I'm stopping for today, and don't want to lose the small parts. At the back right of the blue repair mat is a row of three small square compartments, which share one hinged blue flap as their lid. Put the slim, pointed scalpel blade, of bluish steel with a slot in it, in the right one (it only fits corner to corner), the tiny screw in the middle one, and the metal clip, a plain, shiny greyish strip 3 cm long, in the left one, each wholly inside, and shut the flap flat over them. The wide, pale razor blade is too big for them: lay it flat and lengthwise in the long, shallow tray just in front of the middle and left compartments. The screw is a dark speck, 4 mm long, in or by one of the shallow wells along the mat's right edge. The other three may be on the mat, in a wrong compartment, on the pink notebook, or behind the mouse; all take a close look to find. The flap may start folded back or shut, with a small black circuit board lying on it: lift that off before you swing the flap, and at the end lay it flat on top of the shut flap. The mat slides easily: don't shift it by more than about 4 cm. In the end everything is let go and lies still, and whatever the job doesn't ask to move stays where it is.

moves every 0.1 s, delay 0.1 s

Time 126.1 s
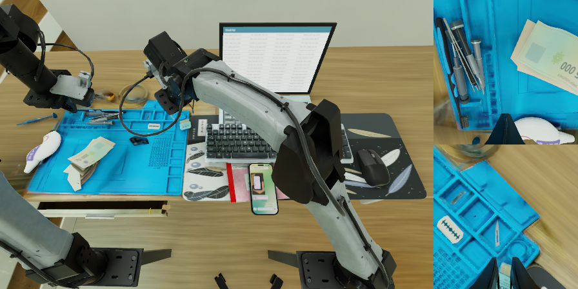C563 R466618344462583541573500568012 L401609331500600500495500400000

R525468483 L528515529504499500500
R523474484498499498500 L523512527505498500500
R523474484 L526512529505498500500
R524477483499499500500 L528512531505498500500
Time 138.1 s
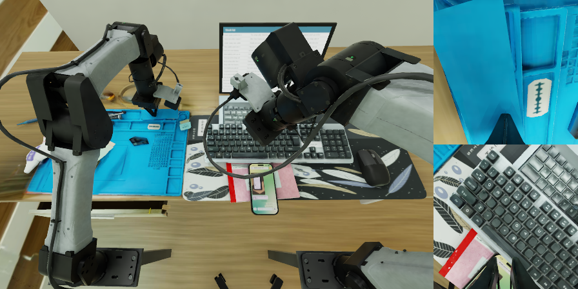C563 R520601310472591529572500569012 L445636346495598481491481402000

L501487519510499498505
L501487519510499498505
L501486519510499498505
L501487518510499498505
L500488516509499498505
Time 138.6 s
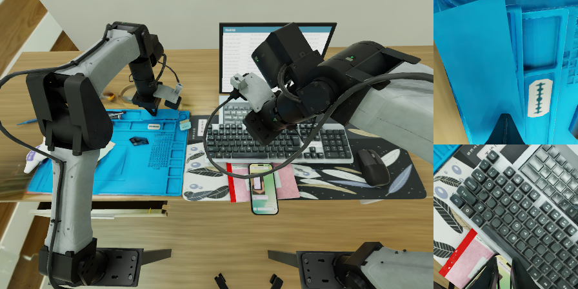C563 R520601310472591529572500569012 L445635347495598483491483402000

L500491512507499499505
L500496507504499499505
L500501503501500500505
L499503500499500500505
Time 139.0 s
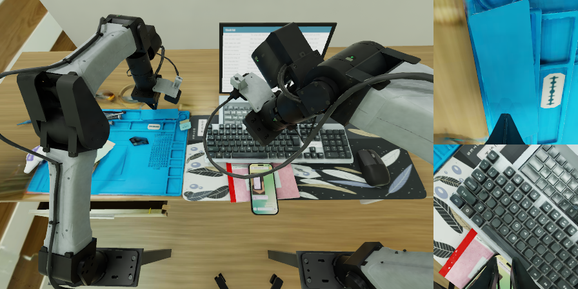C563 R520601310472591529572500569012 L446632351496600491492490401000

L499503499499500500505
L499504498498500500505
L499505497498500500505
L499504497498500500505
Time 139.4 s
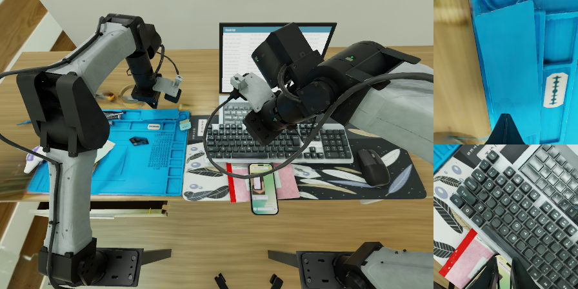C563 R520601310472591529572500569012 L446631351497600491492491401000

L499505497498500500505
L499504497498500500505
L499504497498500500505
L499504497498500501505
L499504497498500501505
L499504497498500501505
L498504498498500501505
L499504498499500501505
L499504499499500501505
L499504499499500500505
L499503500500500500505
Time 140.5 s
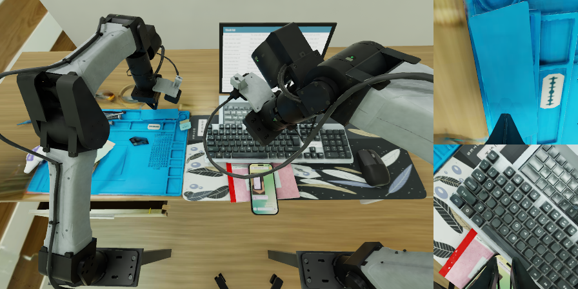C563 R520601310472591529572500569012 L446632351497599490492490401000

L499503500500500500505
L499503501500500500505
L500501503501500500505
L500500503501500500505
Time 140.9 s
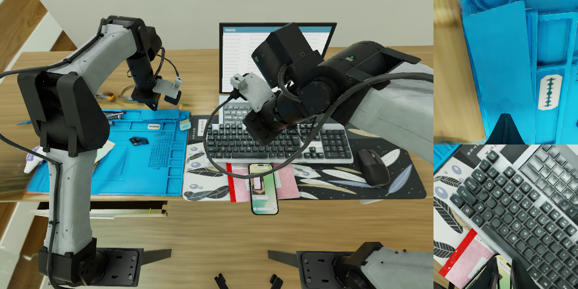C563 R520601310472591529572500569012 L446633350497599489492489401000

L500500503501500500505
L500499503501500500505
L500499503501500500505
L500498503501500500505
L500498502501500500505
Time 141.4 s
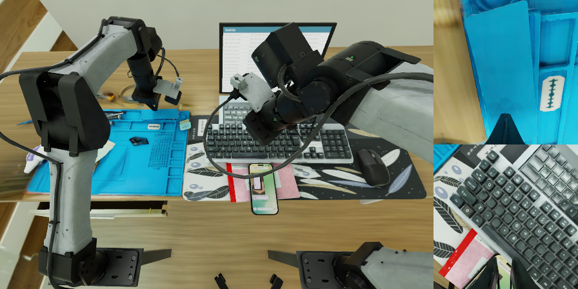C563 R520601310472591529572500569012 L446633350497599489492489401000

L499498501501500500505
L499499500500500500505
L499499499500500500505
L500499499500500500505
L500499499500500500505
L500499499500500500505
L500491499502500500540
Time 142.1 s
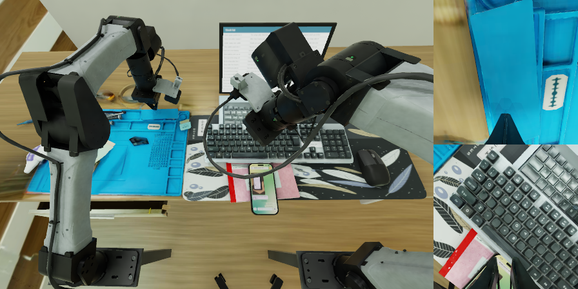C563 R520601310472591529572500569012 L445633351497599490492490401000

L500483499503500500540
L500474498505500499529
L499464497507500499509
L496462490508499499505
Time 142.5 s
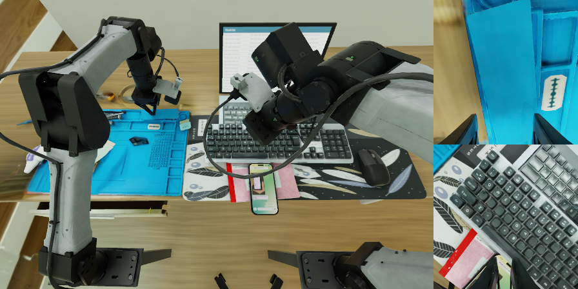C563 R520601310472591529572500569012 L445632350497599490492490401045

L494464484508498499500
L490474476505497499500
L488482475504496499500
L486489472503495499500
